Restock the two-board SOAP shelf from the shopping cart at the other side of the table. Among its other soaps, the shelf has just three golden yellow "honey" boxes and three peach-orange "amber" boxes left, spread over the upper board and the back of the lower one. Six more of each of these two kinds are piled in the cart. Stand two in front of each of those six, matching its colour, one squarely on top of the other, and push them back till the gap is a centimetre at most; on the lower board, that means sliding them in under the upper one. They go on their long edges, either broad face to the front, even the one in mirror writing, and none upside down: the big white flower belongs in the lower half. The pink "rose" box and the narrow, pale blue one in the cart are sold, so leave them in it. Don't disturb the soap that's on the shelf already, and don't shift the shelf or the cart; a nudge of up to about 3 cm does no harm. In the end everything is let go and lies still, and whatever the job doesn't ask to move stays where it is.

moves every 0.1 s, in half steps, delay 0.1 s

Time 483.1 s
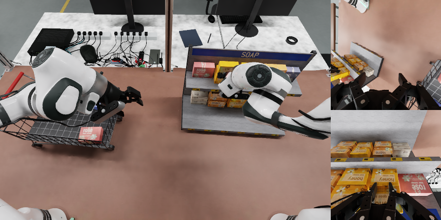C558 R575669405505574567400500507035e625586264 L469656348548587513416550478089e370584242

hold
R498496488
R495494474
R497488452
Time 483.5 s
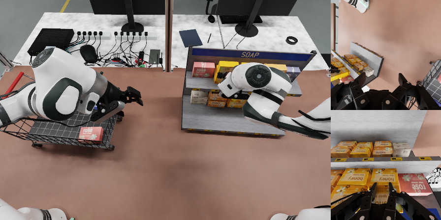C558 R574669405505574567400500507035e625586264 L469656348548587513416550478089e370584242

R500484431
R508476411
R515470394
R522464386502502500540
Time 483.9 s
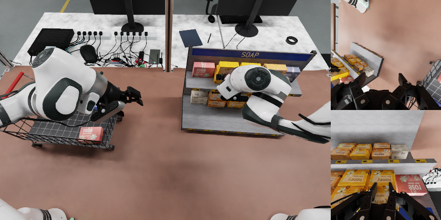C558 R572668401505574567400500507035e624585260 L469656348548587513416550478089e370584242

R532462384504500499540
R539462387504500499540
R539464391504500499539
R533474415502500500526
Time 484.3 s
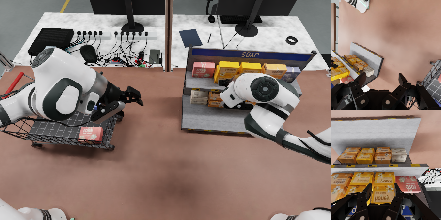C558 R573663389506573568400500508069e624585246 L469656348548587513416550478089e370584242

R530478421502500502513
R530482428
R528486432
R526488440
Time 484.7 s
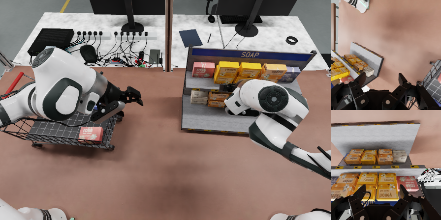C558 R575660381506572569400501508089e625585236 L469656348548587513416550478089e370584242

R525488445
R521488449
R522490451
R520490452
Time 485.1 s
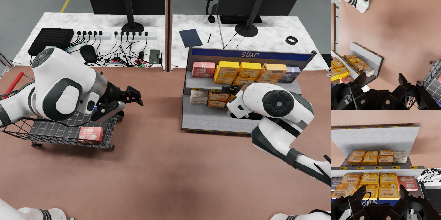C558 R576659377506572569400501508089e626586231 L469656348548587513416550478089e370584242

R520492454
R520492454
R520492454
R519492458
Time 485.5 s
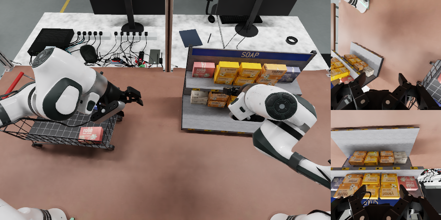C558 R577658375506572569400501508089e627587228 L469656348548587513416550478089e370584242

R518494462
R516496467
R515498469
R515500471
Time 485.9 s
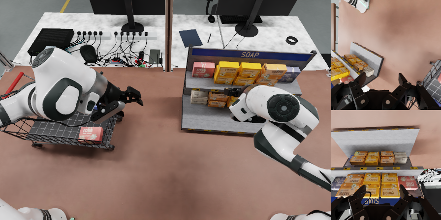C558 R577657373507572569400501508089e627587226 L469656348548587513416550478089e370584242

R514498475
R509494480
R506496487
R502496489
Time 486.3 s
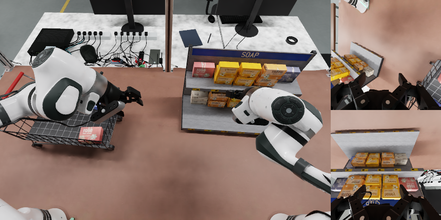C558 R579657371506572569400501508089e628588224 L469656348548587513416550478089e370584242

R503496491
R503496493
R503496493
R501496494
R501496494
R501496494
R501496494
R501496494
R501496494
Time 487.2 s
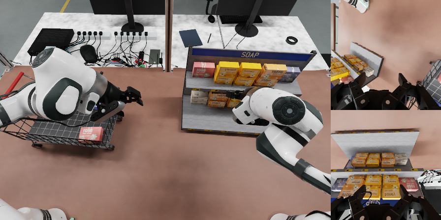C558 R579657370506572569400500508089e629588223 L469656348548587513416550478089e370584242

R501498494
R501498496
hold
hold
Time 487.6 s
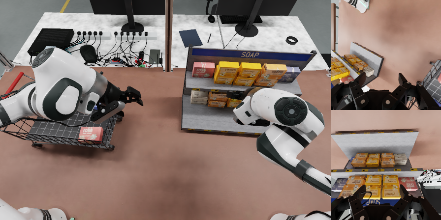C558 R579657370505572569400500508089e629588222 L469656348548587513416550478089e370584242

hold
hold
hold
hold
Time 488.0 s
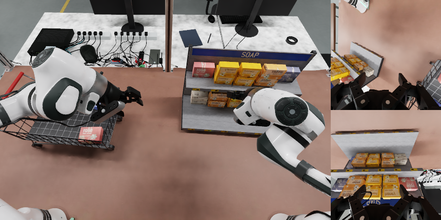C558 R579657370505572569400500508089e629588222 L469656348548587513416550478089e370584242

hold
hold
hold
hold
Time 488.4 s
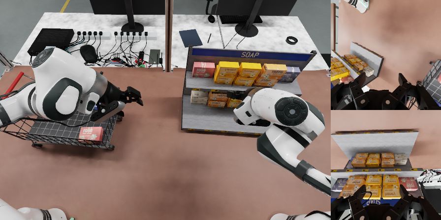C558 R579657370505572569400500508089e629588222 L469656348548587513416550478089e370584242

hold
hold
hold
hold
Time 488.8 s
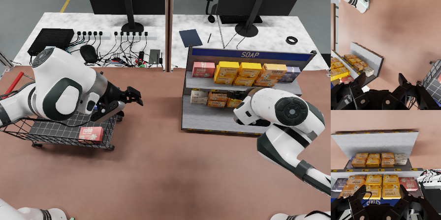C558 R579657370505572569400500508089e629588222 L469656348548587513416550478089e370584242

done
